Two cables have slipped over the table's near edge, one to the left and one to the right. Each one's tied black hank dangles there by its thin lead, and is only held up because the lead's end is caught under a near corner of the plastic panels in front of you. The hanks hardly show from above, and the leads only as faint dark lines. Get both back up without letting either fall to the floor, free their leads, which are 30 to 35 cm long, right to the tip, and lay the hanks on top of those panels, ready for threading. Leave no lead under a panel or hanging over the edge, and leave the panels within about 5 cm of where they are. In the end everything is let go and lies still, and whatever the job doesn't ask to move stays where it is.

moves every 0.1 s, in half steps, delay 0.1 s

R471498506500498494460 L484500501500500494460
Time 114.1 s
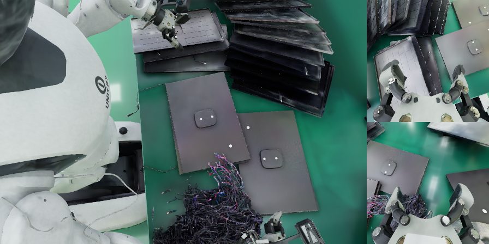C570 R581678229574561529540496408121e459666217 L506674395578562488485500401120e388658372

R443498514501498488460 L468500502503500490460
R424504518501498488461 L456506503503498490462
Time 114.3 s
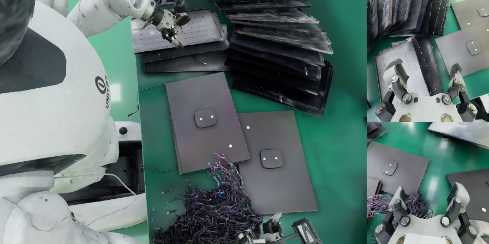C570 R576676231576557530540495409089e453667217 L504674395580559489485501401089e385657369

R447506510498498494481 L470504502502498494481
R449504508499498492492 L470504502502498494492
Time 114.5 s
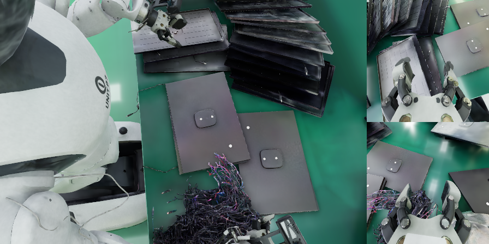C570 R570677232577555531541494409071e446669218 L500674395582557490486502401071e381655365

R439498511499498488500 L464498501503500490500
R425504516499498488500 L456504503503498490500e450462470
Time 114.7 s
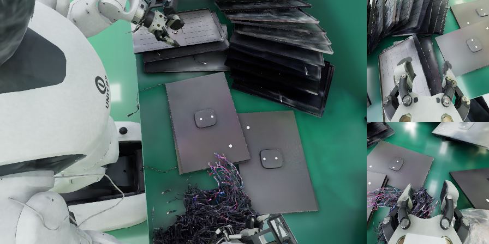C570 R565676234580551532541492409070e439669218 L497674395584553490486504401070e378653362

R449504508500498494500 L470504504e458466493
R447506508500498494500 L468508500500500496500
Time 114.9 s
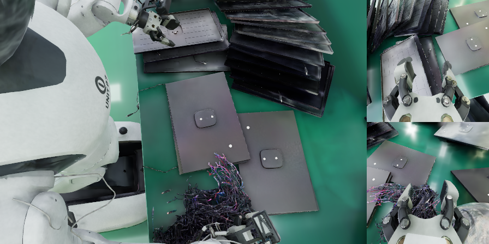C570 R559676235581549532542490410070e432669219 L494674395585551491487505401070e374650360

R437498511501498488500 L464502501503500490500
R425504516499496488500 L456506503503498490500
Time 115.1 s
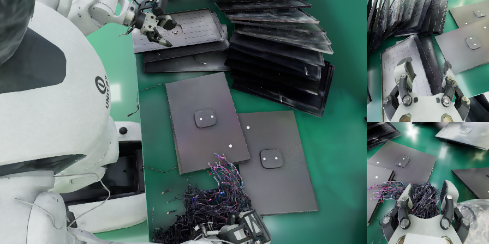C570 R554675236583544533542489410070e424668220 L491674395588547491486507401070e371647356

R449506508498498494500 L470506504e460458503
R449506508498498494500 L470504504500498496500e457450515
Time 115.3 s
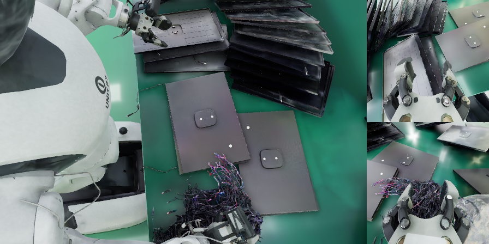C570 R548676238584542534543488410070e417667221 L488674396589545493488508401070e368643355

R437500511501498488500 L462506497503502492500
R423504516501498490500 L454508498503500490500
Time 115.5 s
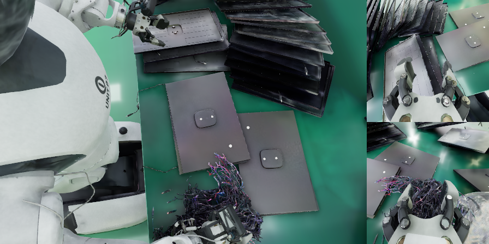C570 R542674239586537535543486411070e410665223 L485674395591542492487510401070e365639354

R449508508 L470506502e472460502
R449504508498498494500 L470506504500498496500e469454514
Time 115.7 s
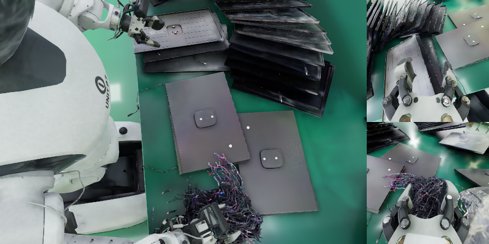C570 R536675240586536536543485411070e403662225 L481674396592539494489511401070e362636353

R437500511499496488500 L462506497501502492500
R423508516501496490500 L454510500503500492500
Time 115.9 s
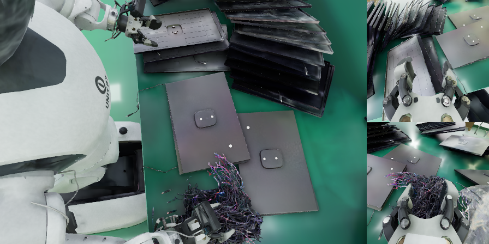C570 R531674242588530537543482412070e396658226 L478674395593536493488512401070e360632353

R449508508 L470508502e482466503
R449508510498498496500 L472506502500498496500e479462510
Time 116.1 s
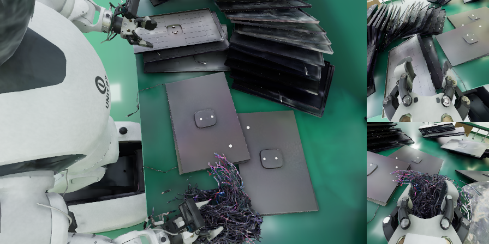C570 R525675242588529537543482412070e390653228 L475675396594534494489513401070e358629353

R437502513499496490500 L464506497501500492500
R423510514501496492500 L454510500501500492500
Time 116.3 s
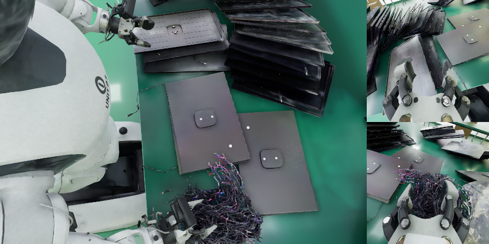C570 R519674244589524539544479413070e385648229 L472674395595531494489514402070e356626353

R449510508 L470508502
R449510510500498496500 L472508502500498496500
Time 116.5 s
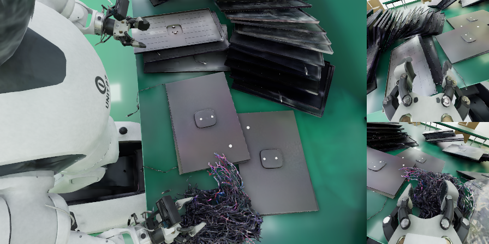C570 R513675245589523540544479413070e380643230 L468675396596529494490514402070e356624352

R439504513499496490500 L466506499501500492500e490474505
R423514514498496494500 L456512501501500492500e488472505
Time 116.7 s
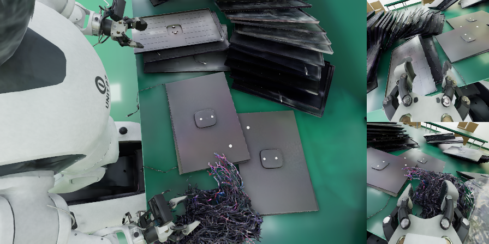C570 R508674246589518541544477414070e377638230 L465675396597525495491515402070e355622352

R449514508 L470512500
R449516506500496500500 L470512500500500498500
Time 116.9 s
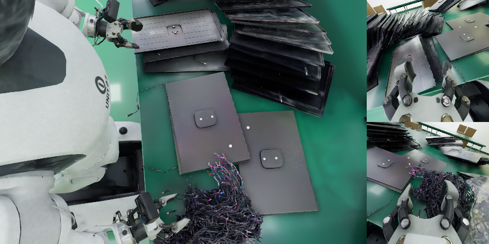C570 R502675247589517542545476414070e374632231 L462676396597524494490515402070e354620352

R437514509498494494500 L464510499500500496500
R423524510498494496500 L456516501498500496500
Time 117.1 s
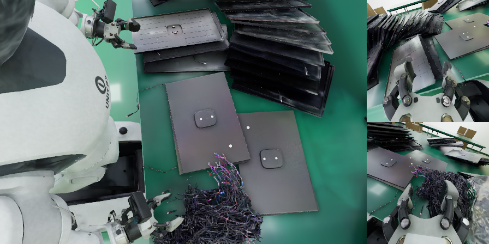C570 R497675248589514544546474415070e372628230 L458677396597522494490516402070e354619352

R449518508 L472512500
R451522506500494502500 L474516500498500500500
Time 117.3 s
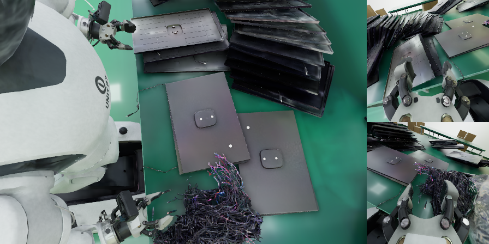C570 R491677249588514545547474416070e370624230 L455678396598521494490515402070e354618352

R439524507498490500500 L468518498498502498500
R425534506496490502500 L458524497496504500500
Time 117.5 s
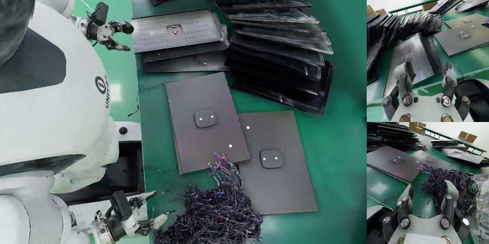C570 R486679250587513548549473417070e369621229 L452680395598519493490515402070e353618353

R452522504498494502500 L472516498
R456528505498492504500 L474520498496502504500e502504500
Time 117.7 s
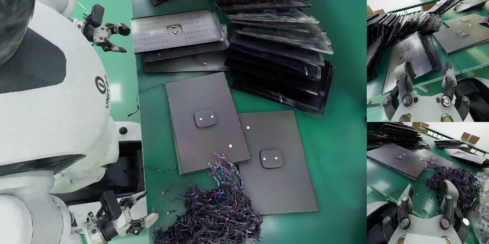C570 R480681250586514549551473418070e369619228 L449682395598520492489514402070e353617353

R446534504498488504500e498492500 L470526494494504504500e502506502
R432546503496486506500e498490500 L464532497494504504500
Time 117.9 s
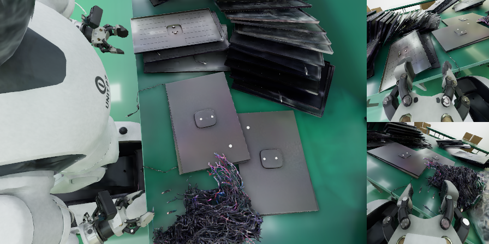C570 R475684251583514553555473421070e369618227 L446684394597521490487511401070e353618354

R458530499498494504500 L476520498
R460534499498492506500 L478524496496504504500
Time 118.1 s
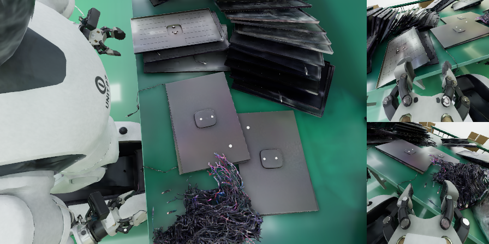C570 R470687251582516555557473423070e369617227 L443686394597521488486510401070e353618355

R450540500495488508500 L475532492494506506500
R440552501493484510500 L469540492491506507500
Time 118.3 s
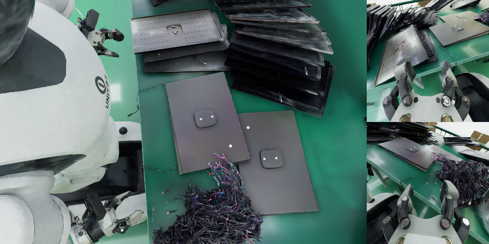C570 R466691251579518558561473425070e369617225 L440689394596523486484508402070e353618357

R462534501498490506500 L480524494494504504500
R466538501498490506500 L483528493496506504500
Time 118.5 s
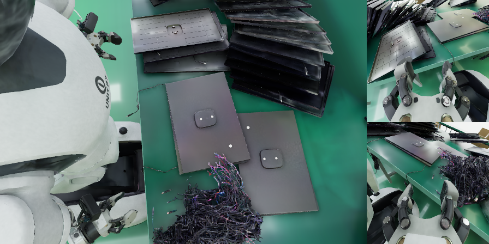C570 R461695251576521561565474428070e369617223 L438692393596524484482505402070e353618358

R460548505495486508500e506516494 L479538488494508506500
R449560506493484510500e507520490 L475548486491510507500
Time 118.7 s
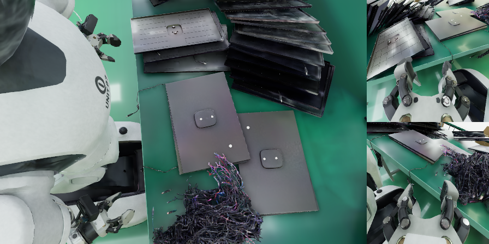C570 R457700252572524565569475432070e370618222 L436696392595526481480503402070e354619361

R472538502496490504500 L485530491494506506500
R481542509496490502500 L493538485496508502500
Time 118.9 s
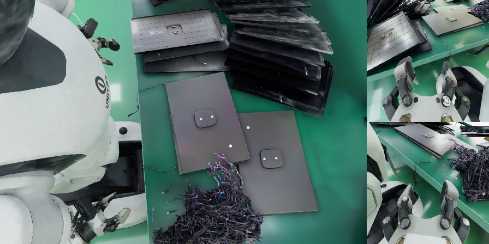C570 R454704252570526567572475435070e371620222 L434699391594527478477500403070e354620363

R481558515494486502500 L496552478496512502500
R479570518494484504500 L496564474494514502500
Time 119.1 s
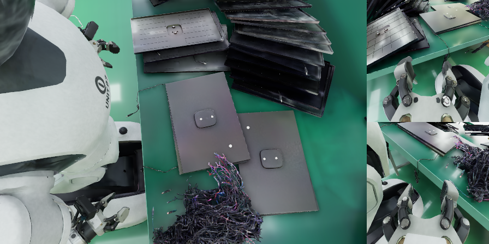C570 R452710253566528569575474439070e372623220 L433704389592528474473499404070e355623366

R489542511496490502500 L499538484496508500500
R503540516496490498500 L508540481498508498500
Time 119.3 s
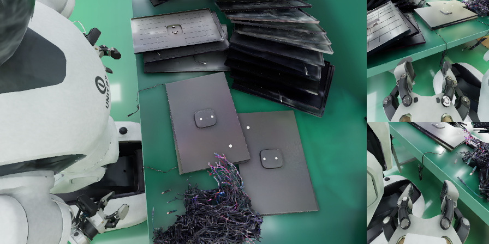C570 R450715255563530571577474442070e374627219 L432709387591527470470497405070e357626368

R508554525496488496500 L514552471498512496500e527538534
R514564529496488496500 L519564465498516496500e537550541
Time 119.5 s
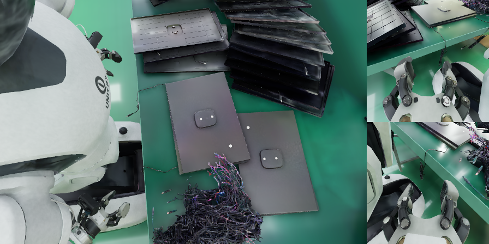C570 R451720257561530573579472446070e376631218 L433714384591526466466497406070e360630371

R511540519496492498500 L512542477498510498500
R515538519496492496500 L516540477498510498500
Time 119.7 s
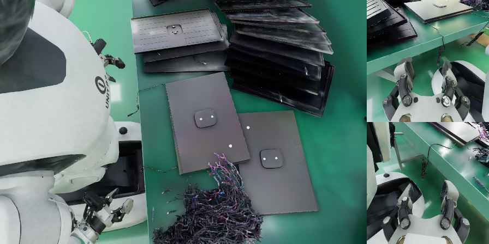C570 R452724259559530575580471448070e378636218 L435719381589525462462497408070e362634374

R518550525494490496500 L520550471500512496500
R524554530496490494500 L527556468500514494500
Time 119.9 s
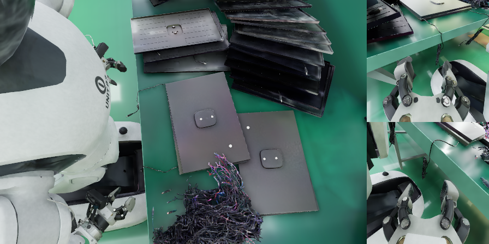C570 R454729262557531576582469451070e381640218 L436724378588524459458498409070e366638375

R519536519498492496500 L518540479498510494500
R515530515498494498500 L515532483498508496500
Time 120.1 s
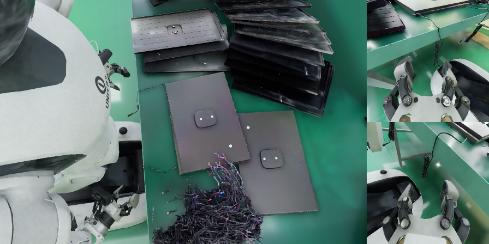C570 R456733264556530577582467454070e384644219 L438728376587522455454498411070e370643377

R511530515496494496500 L513532483500506498500e533526521
R511530517496494496500 L513528483500506496500e533522521
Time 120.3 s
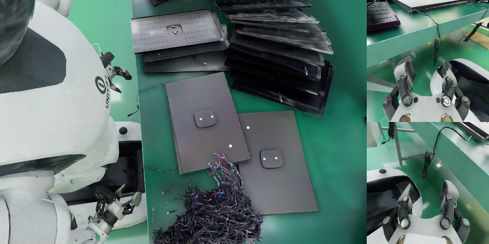C570 R457736265555531578583465456070e386647219 L439731374586521454453499412070e373645378

R511524515 L509524485500508498500
R509518511498496498500 L509520489
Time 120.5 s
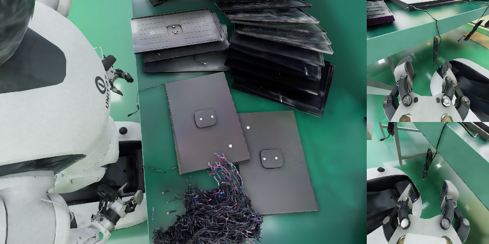C570 R458739267554531579583465457070e388649219 L440734373585520451450499413070e376647380

R505516508 L509514493500504498500
R504512506 L504512494
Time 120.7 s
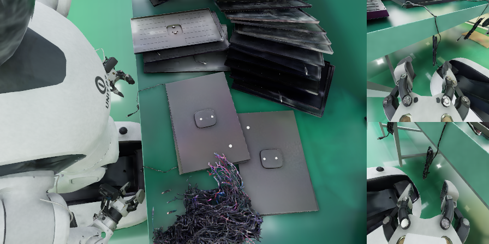C570 R459740267553531579583464458070e389650220 L441736372584520450449499414070e378649380

R504510506498498498500 L506510494
R504510506 L504510494500502498500
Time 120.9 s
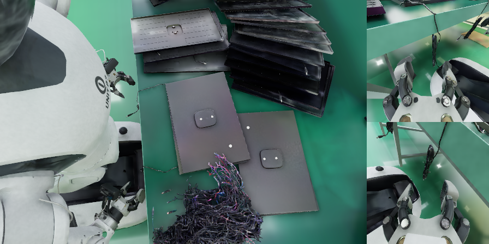C570 R459741268553531579583463458070e390651220 L441737372584520450449499414070e380650380

R504510506 L505510492e519508513
R504510506500496500500 L504510494500504498500e517506515
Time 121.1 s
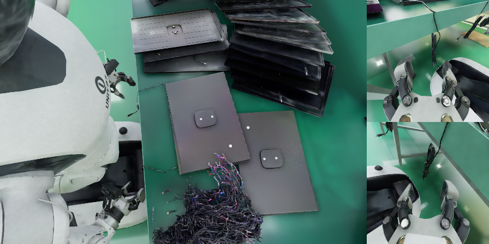C570 R460742268553531579583463459070e391652220 L442737371585519450449500414070e381651381

R502506506e509506493 L501508492
R500504504 L502504498
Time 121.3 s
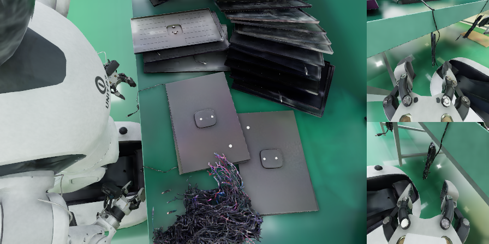C570 R460743269552531580584463460070e392652220 L442738370583519448447500415070e382652382

hold
hold
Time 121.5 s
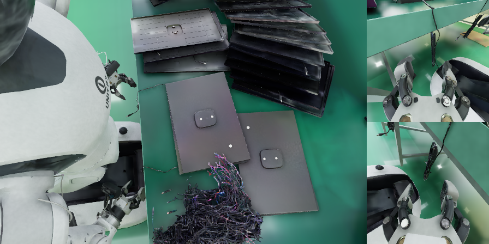C570 R459743269551531580584463460070e392653219 L442739370583519448447500415070e383652382

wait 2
R510498521 L517508481498500498500
R519498546 L531518464496500496500
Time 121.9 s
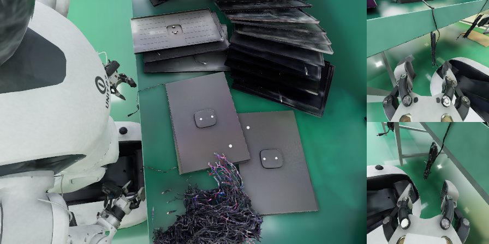C570 R460743270552532579584463460070e392653220 L442739370583519448447500415070e384653381

R513494539 L524512470
R511498535 L524510478
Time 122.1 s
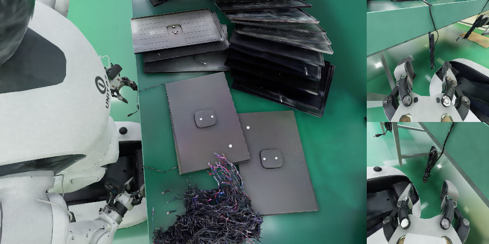C570 R462742274552531580584463459070e392653221 L446741365584516447447500415070e386655380

R514506533 L526510478
R515502539 L530510474498500498500
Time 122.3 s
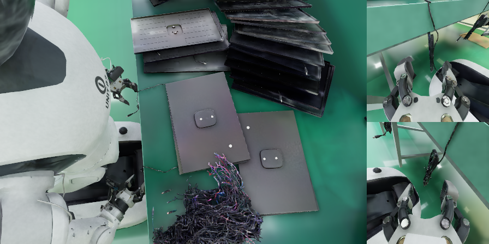C570 R463743277552531579584463459070e393654223 L448742364584517448447500415070e387656379

R508502523 L519504485
R505504518 L517504489
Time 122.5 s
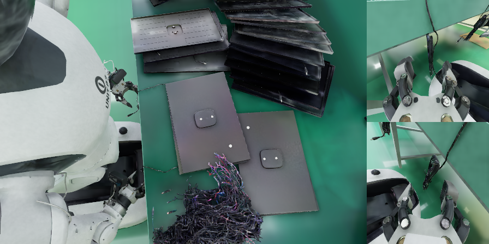C570 R465743280552531580584463459070e393655224 L450742362584515447447500415070e389657378

R507508519 L517504489
R508506521 L519502487e506500506
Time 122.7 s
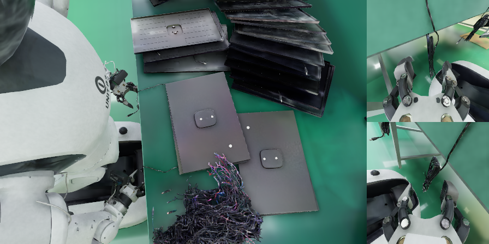C570 R466744281552531580584463459070e394656225 L451743361584516448447500415070e389657378

R507506517 L515500491e503500508
R503504512 L509502491
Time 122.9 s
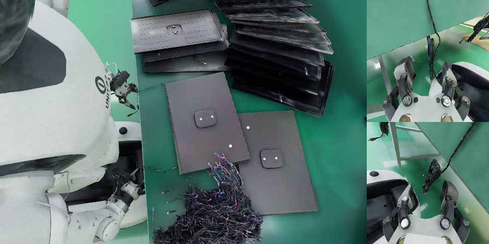C570 R467744283552531580584463459070e395656226 L453743360584516448447499415070e390657378

R501506512 L509500493
R503506512 L511500493
